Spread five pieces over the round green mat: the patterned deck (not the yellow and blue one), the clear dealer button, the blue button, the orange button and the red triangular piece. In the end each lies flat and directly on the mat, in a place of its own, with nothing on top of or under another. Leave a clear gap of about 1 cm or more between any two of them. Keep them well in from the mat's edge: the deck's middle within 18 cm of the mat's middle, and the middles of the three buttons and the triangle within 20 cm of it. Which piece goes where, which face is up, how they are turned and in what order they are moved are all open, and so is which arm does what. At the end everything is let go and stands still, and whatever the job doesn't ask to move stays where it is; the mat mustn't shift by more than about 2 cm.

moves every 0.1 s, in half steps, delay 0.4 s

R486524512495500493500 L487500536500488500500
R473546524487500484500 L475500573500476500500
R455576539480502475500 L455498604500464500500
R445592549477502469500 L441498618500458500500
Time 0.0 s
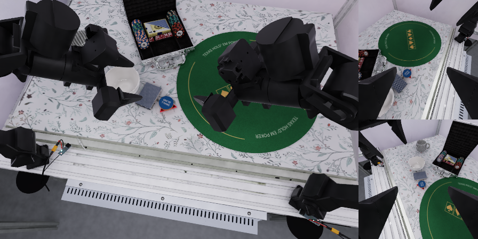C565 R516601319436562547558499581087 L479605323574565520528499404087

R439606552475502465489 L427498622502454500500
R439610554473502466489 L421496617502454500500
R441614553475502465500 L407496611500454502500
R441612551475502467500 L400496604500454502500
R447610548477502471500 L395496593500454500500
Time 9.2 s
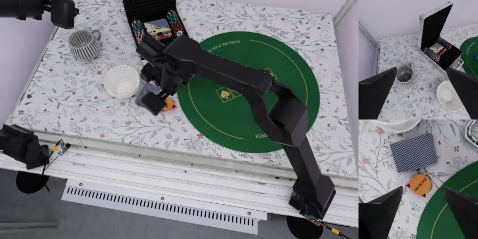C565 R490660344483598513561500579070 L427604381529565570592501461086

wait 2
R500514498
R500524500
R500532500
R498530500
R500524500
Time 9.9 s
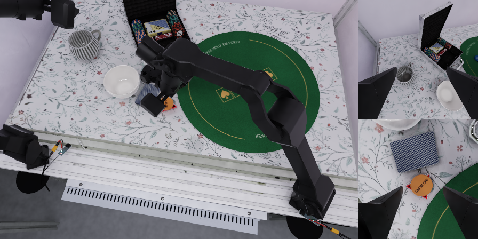C565 R490661343483598513561500579070 L427604381529565570592501461086

R500516498
R500508498500500500495
R502506500500502500495
R500504500500500500490
R500502500500500500490
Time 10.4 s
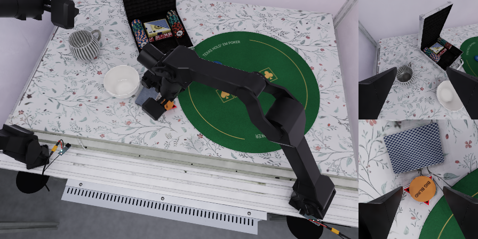C565 R490667343483598513561500579070 L427604381529565570592501461086

R500500500500500500490
R500500500500500500490
R500500500500500500490
R502502500500500500490
R500500500500500500490
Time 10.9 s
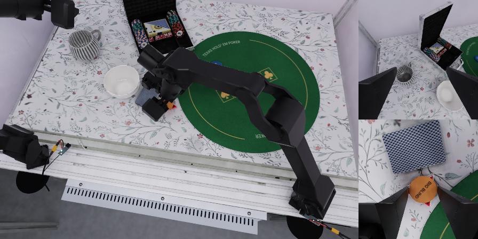C565 R490668343483598513561500579049 L427604381529565570592501461086

R500500498500500500495
R500500500500500500490
R500500500500500500495
R500500500500500500495
R500500500500500500495
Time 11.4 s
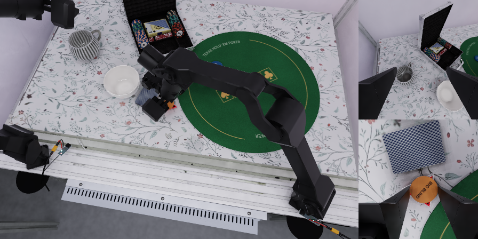C565 R490668343482598513561500579044 L427604381529565570592501461086

R500500500500500500505
R506482501
R512462502500502500500
R543444506500510500500
R574438511500518500500
R606452516500526500500
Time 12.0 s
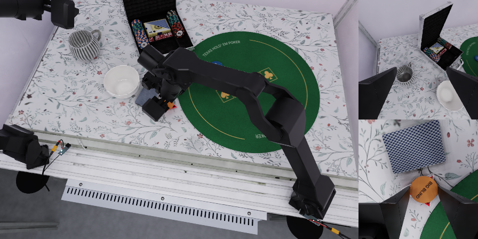C565 R490668343483598513561500579044 L427604381529565570592501461086

R622464518500530500500
R632482519498532498500
R635492520500532500500
R635504522500534500500
R633512522500532500500
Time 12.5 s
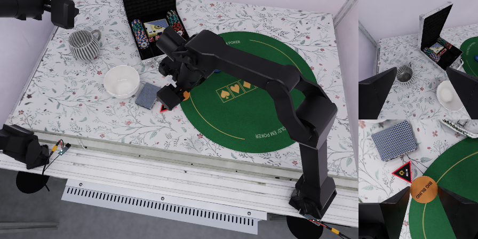C565 R506655346485598515571500570044 L427604381529565570592501461086

R624524518500530500500
R614532517500528500500
R593540514500522500500
R579544512500518500500
R554548508498512500500
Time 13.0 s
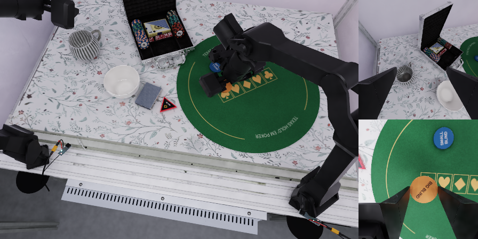C565 R536654351489598519587500549044 L427604381529565570592501461086

R535546507500508500500
R517538504
R508530501
R502514502500502500527
R500508500500502500527
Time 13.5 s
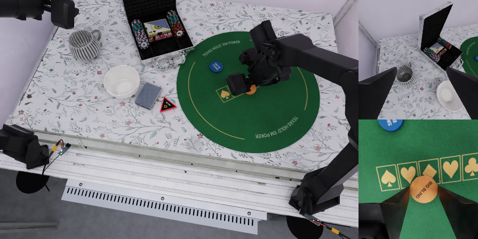C565 R560664356493598521595500531044 L427604381529565570592501461086

R500502500500500500517
hold
hold
hold
hold
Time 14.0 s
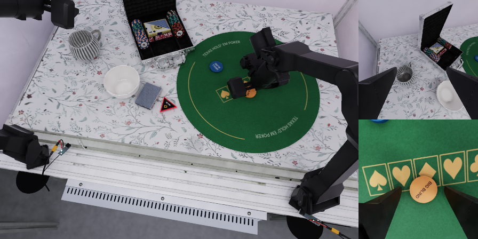C565 R561669356493598521595500530074 L427604381529565570592501461086

R490472498
R479444493500496500500
R437428487500486500500
R404426478500480500500
R373442475502476502509
R366460472500474500509
R360480472500472500508
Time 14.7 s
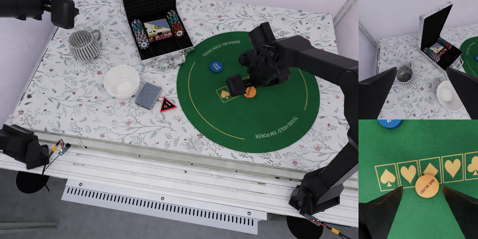C565 R557663355493598520594500533070 L427604381529565570592501461086

R356486471500472502500
R356498471500472502500
R358506473500472500500
R365520474500472500500
R373530475502474500500
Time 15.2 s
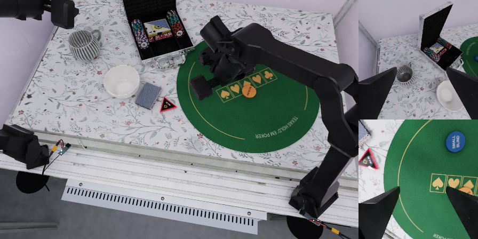C565 R525652348488598518585500553081 L427604381529565570592501461086

R411540485502484500500
R444546492500490500500
R480528499
R492508501
hold
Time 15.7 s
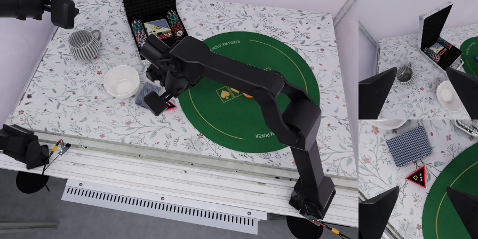C565 R492657340485598515570500571083 L427604381529565570592501461086

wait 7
R504514501500498500500
R507526505500496500500
R505534503
R502534502500496500500
R502528500
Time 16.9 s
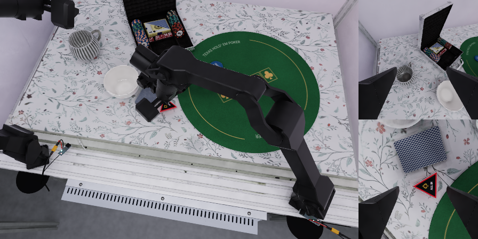C565 R488663340485598515568500573083 L427604381529565570592501461086

R500516500
R500508500500500500495
R500504498500500500495
R500504500500500500490
R500502500500500500490
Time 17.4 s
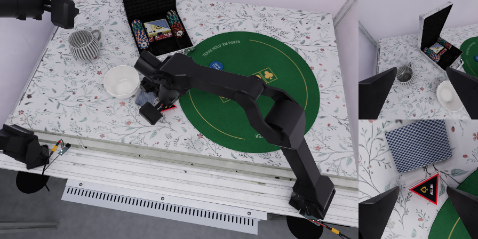C565 R489669341484598515566500575083 L427604381529565570592501461086

R500502500500500500490
R500502498500500500490
R500502500500500500490
R502500500500500500490
R500500500500500500495
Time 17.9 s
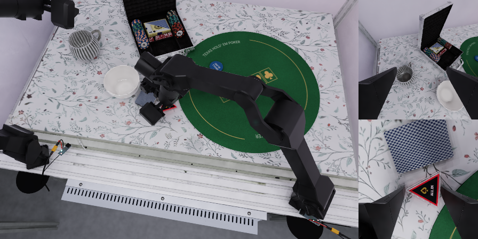C565 R489670341484598515566500575063 L427604381529565570592501461086

R507480503500502500490
R513458508500504500495
R549442529500514500495
R580436547500522500495
R607448563500530500505
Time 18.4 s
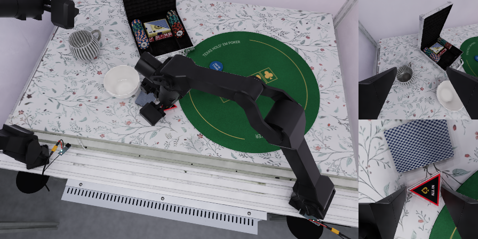C565 R489670340484598515566500575056 L427604381529565570592501461086

R620462569500532500500
R626478574500534500500
R629488576500534500500
R627498576500534500500
R627504576500536500500
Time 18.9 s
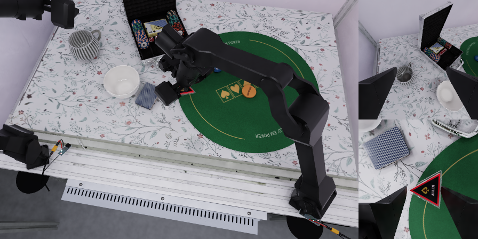C565 R503657349486598516575500566055 L427604381529565570592501461086

R622514575500534500500
R618522571500532500500
R600532562500528500500
R583538552500524500500
R559544540500516500500
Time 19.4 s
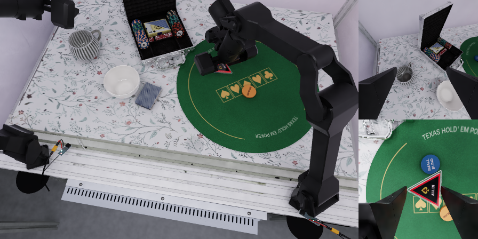C565 R537655371492598520593500537055 L427604381529565570592501461086

R545548528500512500500
R520538515
R509530507
R503516504500500500526
R500508500500500500526
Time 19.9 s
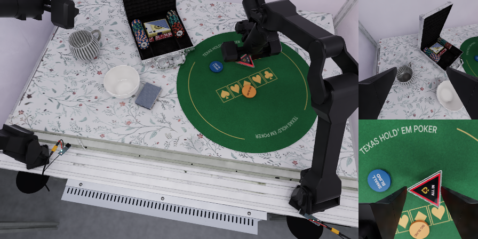C565 R558663384496598521598500518055 L427604381529565570592501461086

R500502500500500500516
hold
hold
hold
hold
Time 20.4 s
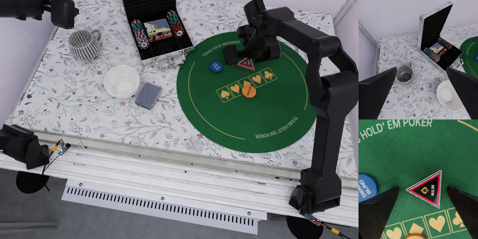C565 R561670385497598521599500516082 L427604381529565570592501461086

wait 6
R494474487500496500500
R487444478500492500500
R465434441498480498500
R444436409496470499500
R428454385496462499500
R425468378496458499500
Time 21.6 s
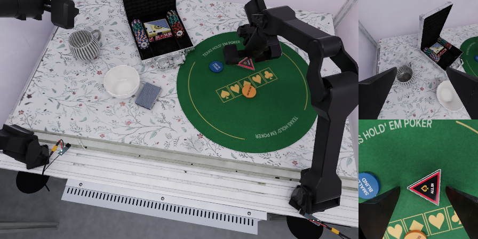C565 R561668385497598521599500516079 L427604381529565570592501461086

R424482374495458497500
R420488374496458499500
R420496372496458499500
R422500372495456497500
R422506374497456496500
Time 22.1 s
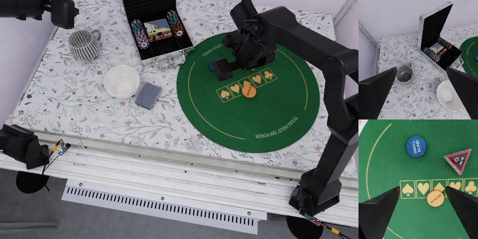C565 R545653360492598517590500545079 L427604381529565570592501461086

R422512374497456496500
R426526382497460496500
R428534387497462496500
R450542421498472498500
R468546450500482498500
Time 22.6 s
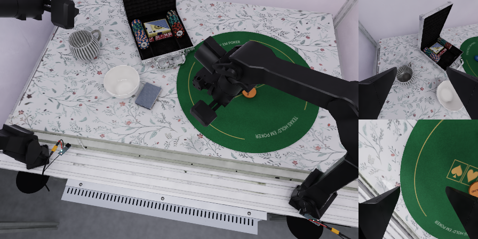C565 R525652327488599510567500575079 L427604381529565570592501461086

R487530480500494500500
R497510492
hold
hold
hold
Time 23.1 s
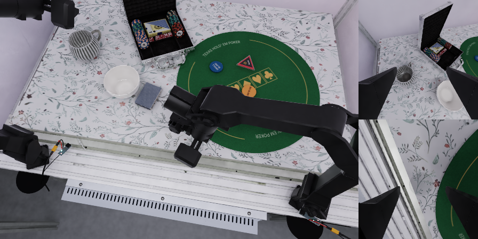C565 R512661306488599506546500589079 L427604381529565570592501461086

hold
R504518501
R508532501
R506538501
R502536502
R500528502
R500520500
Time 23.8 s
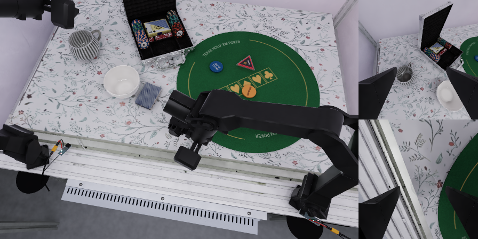C565 R513663306488599506546500589079 L427604381529565570592501461086

R500510500500498498495
R500504500500498498495
R500500500500500500490
R500500500500500500490
R500500500500500500495
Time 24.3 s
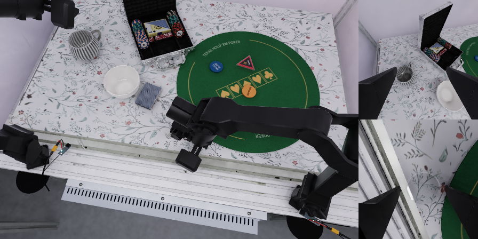C565 R513670306488599506546500589078 L427604381529565570592501461086

R500500500500500500490
R500500500500500500490
R500500500500500500490
R500500500500500500490
R500500500500500500495
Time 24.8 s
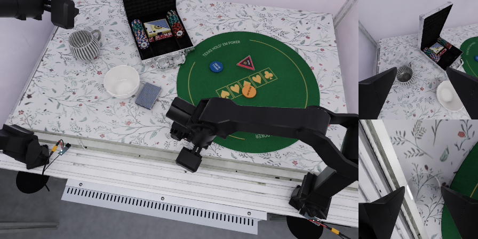C565 R513670306489599506546500589059 L427604381529565570592501461086

R500500500500500500490
R500500500500500500495
R504480501500502500495
R509460503500504500495
R535438519500514502505
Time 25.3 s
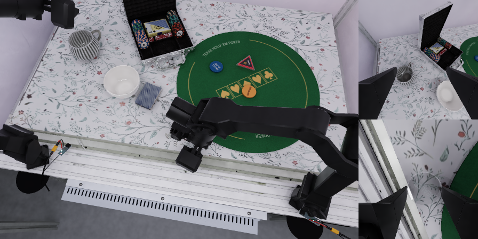C565 R513670306489599506546500589053 L427604381529565570592501461086

R565430529500524500500
R595444542500536500500
R615464551500544498500
R619494553500546498500
R613512552500544500500
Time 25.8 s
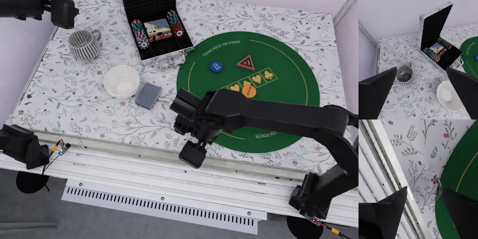C565 R518662308489599507551500586053 L427604381529565570592501461086

R593534541500536500500
R576544535500528500500
R548550523500518500500
R533550515500512500500
R513542506
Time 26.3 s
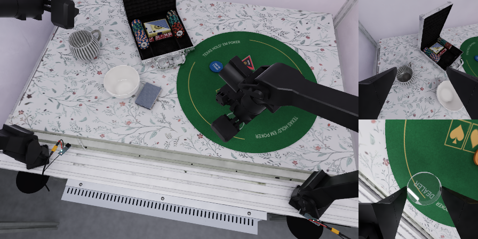C565 R545657321492599510579500562053 L427604381529565570592501461086

R507532503
R502518500500500500526
R502506500500500500526
R500502500500500500517
hold
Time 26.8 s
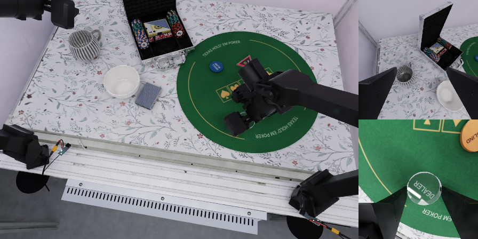C565 R554668326494599511586500551053 L427604381529565570592501461086

hold
hold
hold
R490472503502496500500
R479446509502494502500
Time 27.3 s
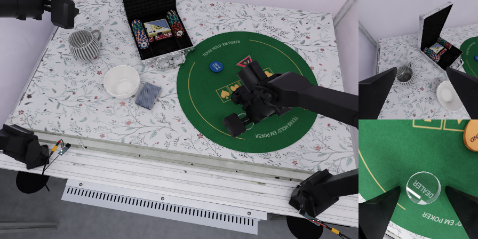C565 R554669326493599512586500551078 L427604381529565570592501461086

R440430533511484506500
R412432548516476510500
R384444564520468515495
R377458567518468515495
R373472570519466517490
R369478570519466519490
R369488570517464520490
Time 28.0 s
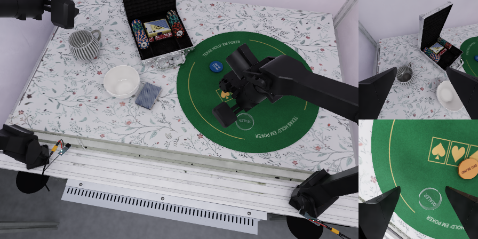C565 R544658332488598517580499560078 L427604381529565570592501461086

R371492570517464520490
R371500570515464520490
R371504570513466522490
R377516567511468523490
R384524562509468521490
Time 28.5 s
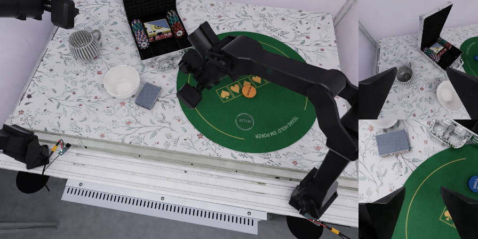C565 R509652350465590525557499582053 L427604381529565570592501461086

R416532545506476515490
R446538528505486509490
R475526512503494504492
R490510503500498502490
R498498500500500500490
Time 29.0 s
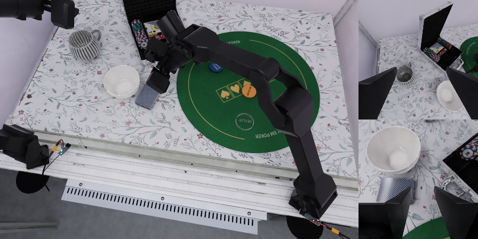C565 R479657366443580520532499595027 L427604381529565570592501461086

hold
R500496500500500500493
R500500498500500500496
R500500500500500500495
hold
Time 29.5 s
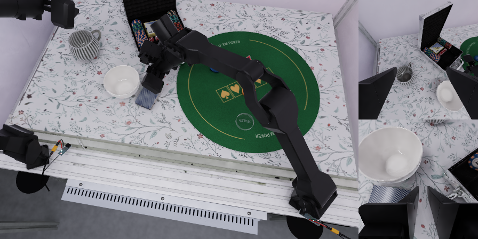C565 R474661368440578518528499596008 L427604381529565570592501461086

hold
hold
hold
R501518504
R501536504
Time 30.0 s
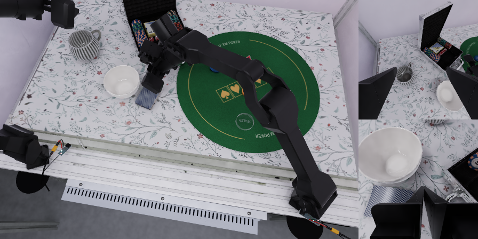C565 R474661368440578518528499596000 L427604381529565570592501461086

R503540504
R500536502
R497522494500496500500
R496510486500494498500
R494504473499488494500
R493502465499484492500
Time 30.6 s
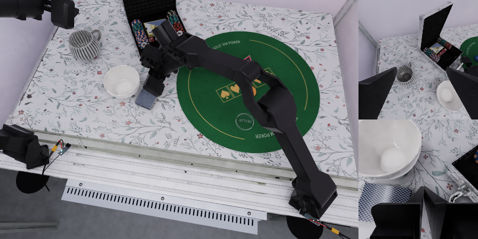C565 R475667369440578518528499596000 L427604381529565570592501461086

R492500459499482492500
R491500457499480492500
R491500451499478492500
R491498451500478490500
R490502449500478490500
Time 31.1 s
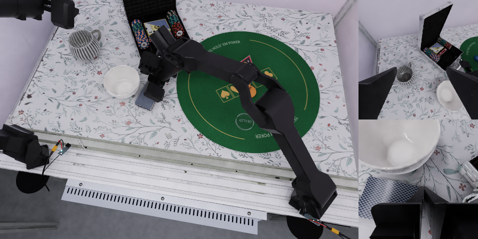C565 R474669363442580512520499598000 L427604381529565570592501461086

R491498451500478490500
R490500449500478490500
R491500451500478490500
R491502451501478492500
R491500453501478492500
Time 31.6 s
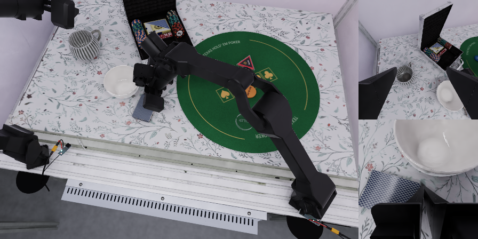C565 R472669352446584503503499600000 L427604381529565570592501461086

R493502456501480492500
R494498460503482491500
R497486480501490496500
R500472500
R501454506500500500522
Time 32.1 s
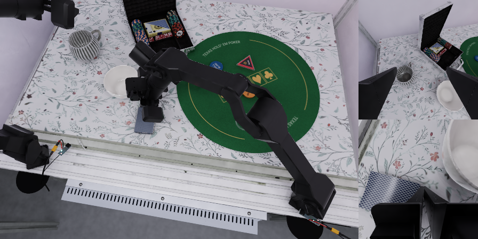C565 R470669339454589492482499598000 L427604381529565570592501461086

R502444502500500500522
R502464498500500500515
R500488500
hold
hold
